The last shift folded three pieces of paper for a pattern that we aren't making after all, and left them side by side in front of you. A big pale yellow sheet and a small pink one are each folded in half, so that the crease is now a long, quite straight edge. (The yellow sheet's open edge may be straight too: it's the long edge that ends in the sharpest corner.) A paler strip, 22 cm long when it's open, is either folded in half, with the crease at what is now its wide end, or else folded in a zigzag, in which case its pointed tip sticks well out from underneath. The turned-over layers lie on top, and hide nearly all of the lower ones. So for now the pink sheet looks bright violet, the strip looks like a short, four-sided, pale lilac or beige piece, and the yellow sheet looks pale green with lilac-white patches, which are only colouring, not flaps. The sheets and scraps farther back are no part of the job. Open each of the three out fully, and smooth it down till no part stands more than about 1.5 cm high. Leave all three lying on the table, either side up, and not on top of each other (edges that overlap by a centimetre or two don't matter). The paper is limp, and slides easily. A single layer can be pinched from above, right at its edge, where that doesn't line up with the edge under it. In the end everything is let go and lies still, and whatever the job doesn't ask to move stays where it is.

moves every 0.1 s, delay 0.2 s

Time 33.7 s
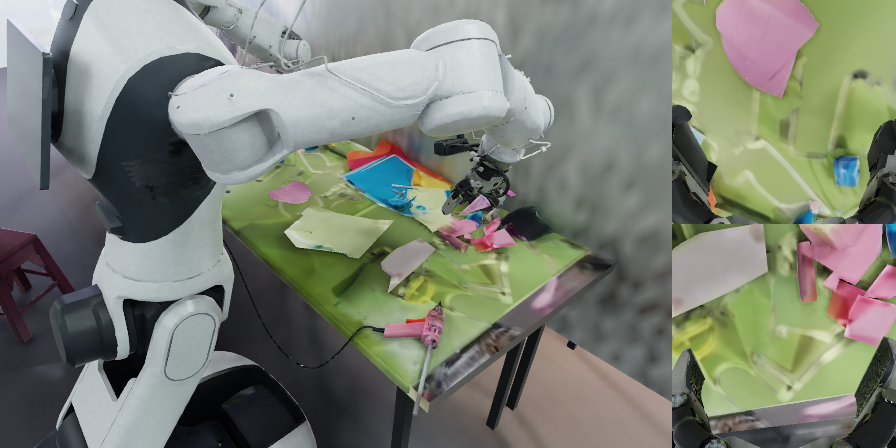C531 R569622462483593533589500546120e535531384 L462623559490593464404501530119e409521548

hold
hold
hold
hold
hold
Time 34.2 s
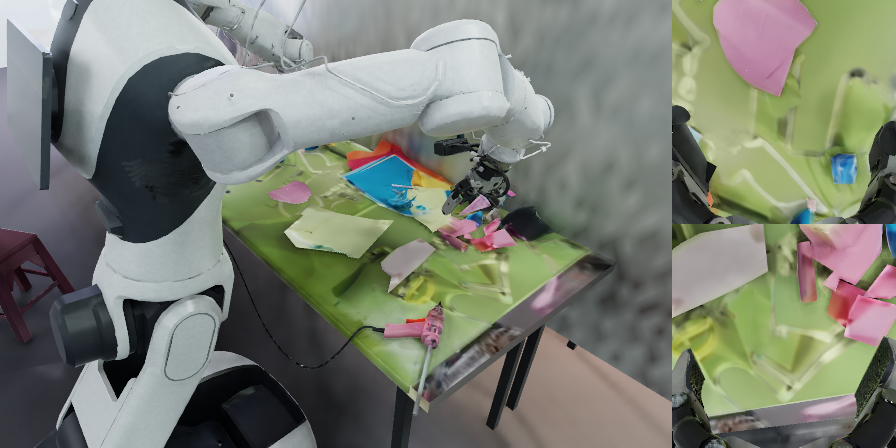C531 R569622462483593533589500546120e535531384 L461623559490593464404501529120e410521548

hold
hold
hold
hold
hold
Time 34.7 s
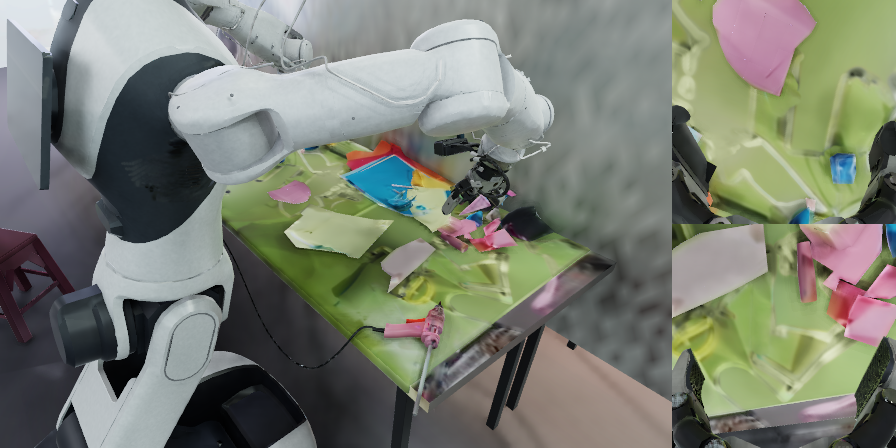C531 R569622462483593533589500546120e535531384 L461623559490593464404501529120e410521548

hold
hold
hold
hold
hold
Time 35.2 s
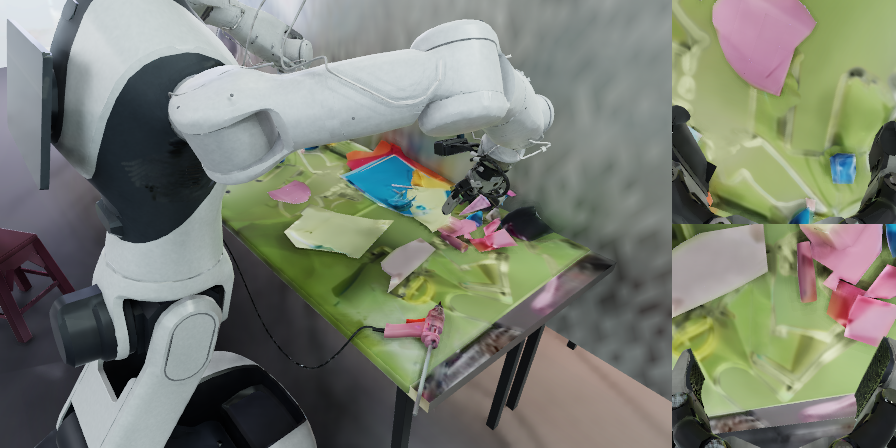C531 R569622462483593533589500546120e535531384 L461623559490593464404501529120e410521548

done
